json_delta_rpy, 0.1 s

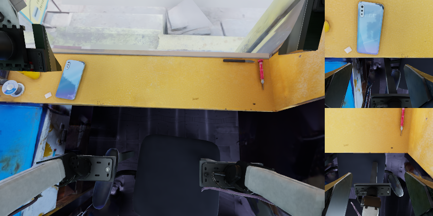R 278 -286 298, 44 4 -90, 2 -100 -3, 87. L 285 319 182, 45 0 -89, -2 -100 -1, 87. Camera 92 -24 557, 22 3 -97, 4 -100 -2

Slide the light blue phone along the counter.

{"left": {"position": {"x": 1.8, "y": 2.9, "z": -14.8}, "rotation": {"roll": 0.1, "pitch": -0.3, "yaw": -0.4}}}
